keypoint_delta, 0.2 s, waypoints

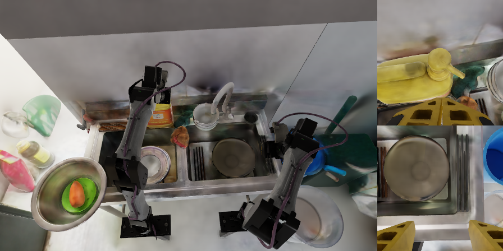R 323 753 349, -3 91 41, 100 1 5, 50. L -129 671 580, 8 74 67, 99 0 -13, 0. Camera 1140, -2 85 53, 100 2 0

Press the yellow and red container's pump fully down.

R500500500495500500504500500 L497492511503496504503496505
